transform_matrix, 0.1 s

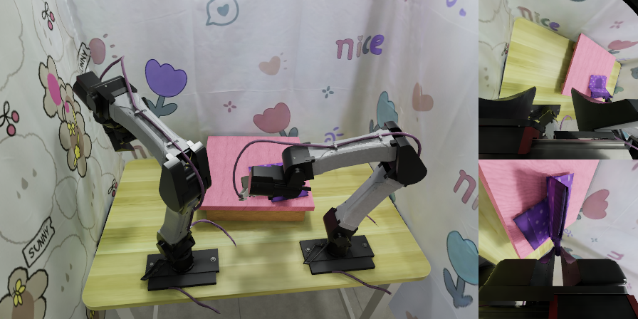R 153 -98 180, 79 -2 -61, 61 10 78, 12. L 218 312 303, 68 -16 -72, 15 -93 35, 80. Camera -524 125 841, 76 -8 -65, -11 -99 0
right matrix: -0.050 0.612 0.789 0.153 0.994 0.104 -0.018 -0.098 -0.093 0.784 -0.614 0.180; gripper: 0.012
left matrix: 0.717 0.152 0.680 0.218 0.346 -0.925 -0.158 0.312 0.605 0.348 -0.716 0.303; gripper: 0.080

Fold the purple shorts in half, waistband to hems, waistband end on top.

right matrix: 0.025 0.449 0.893 0.141 1.000 0.005 -0.030 -0.103 -0.018 0.894 -0.449 0.152; gripper: 0.000
